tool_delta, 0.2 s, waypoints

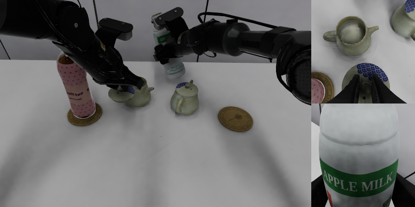R 43 320 592, -31 56 77, 84 -22 50, 67. L -75 306 393, 27 85 45, 86 0 -51, 13. Camera 442, 1 68 73, 100 -2 0

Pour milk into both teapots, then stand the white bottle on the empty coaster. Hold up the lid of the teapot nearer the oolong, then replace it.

R524477493501500491469 L502502498500500500487
